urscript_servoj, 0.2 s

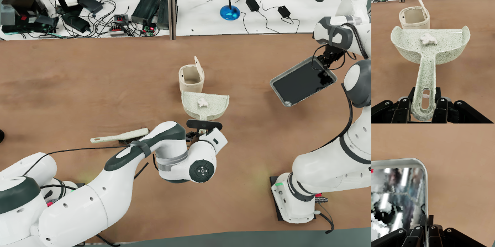R joints -6 13 -12 -111 -13 117 -24, 540 -741 234, -13 -19 -97, 25 -95 16, 6. L joints 33 -41 -109 -115 1 142 -77, 204 -106 241, 66 -12 -74, -15 -99 2, 28. Camera -173 -12 1133, 43 -3 -90, -4 -100 1
servoj([-0.1103, 0.2224, -0.2028, -1.9339, -0.2203, 2.0492, -0.4264]) # right
rq_move(236) # right
servoj([0.5705, -0.7116, -1.9092, -1.9993, 0.0230, 2.4796, -1.3473]) # left
rq_move(170) # left

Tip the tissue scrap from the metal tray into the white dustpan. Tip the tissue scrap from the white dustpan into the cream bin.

servoj([-0.1836, 0.3076, -0.2152, -1.8598, -0.0991, 2.0758, -0.5108]) # right
rq_move(255) # right
servoj([0.4687, -0.6100, -1.8006, -2.1310, 0.0676, 2.5141, -1.3024]) # left
rq_move(254) # left
